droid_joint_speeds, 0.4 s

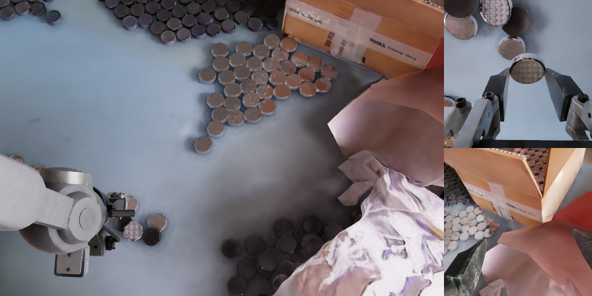R joints -39 -7 1 119 100 -23 12, 541 -321 294, 78 25 -57, 28 -96 -3, 88. L joints 112 57 -40 -133 26 14 29, 352 248 74, 34 3 -94, -8 100 0, 36. Camera 102 13 977, 39 5 -92, 13 -99 0

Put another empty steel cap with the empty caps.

[0.00, 0.00, 0.00, 0.00, 0.00, 0.00, 0.00, 0.00, -0.07, -0.06, 0.12, 0.06, 0.15, -0.14, -0.10, 0.71]
